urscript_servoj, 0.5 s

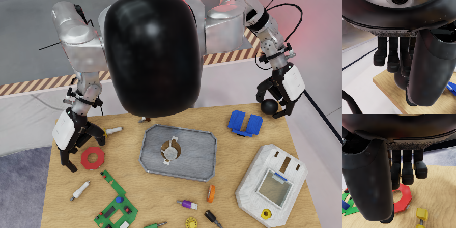R joints 22 -24 -2 -47 -15 38 -37, 116 -247 223, 39 32 -86, 63 -78 -1, 96, tips 11 56 191, -9 212 190, -14 78 131, -32 80 122, -51 87 115. L joints 15 23 41 22 25 -40 7, 22 384 216, 26 -53 -81, -87 -49 4, 56, tips -52 -76 189, -71 -187 184, -50 -79 119, -66 -79 108, -83 -84 96. Camera 295 -6 895, -39 5 -92, 13 99 0
servoj([0.3923, -0.4197, -0.0292, -0.8252, -0.2562, 0.6597, -0.6440]) # right
rq_move(24) # right
set_thumb([0.011, 0.056, 0.191]) # right
set_index([-0.009, 0.212, 0.190]) # right
set_middle([-0.014, 0.078, 0.131]) # right
set_ring([-0.032, 0.080, 0.122]) # right
set_little([-0.051, 0.087, 0.115]) # right
servoj([0.2545, 0.3929, 0.7089, 0.3904, 0.4381, -0.7034, 0.1238]) # left
rq_move(118) # left
set_thumb([-0.052, -0.076, 0.189]) # left
set_index([-0.071, -0.187, 0.184]) # left
set_middle([-0.050, -0.079, 0.119]) # left
set_ring([-0.066, -0.079, 0.108]) # left
set_little([-0.083, -0.084, 0.096]) # left

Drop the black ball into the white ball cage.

rq_move(11) # right
set_thumb([0.011, 0.057, 0.192]) # right
servoj([0.2652, 0.3878, 0.7338, 0.3720, 0.4249, -0.6959, 0.1413]) # left
rq_move(171) # left
set_thumb([-0.052, -0.075, 0.189]) # left
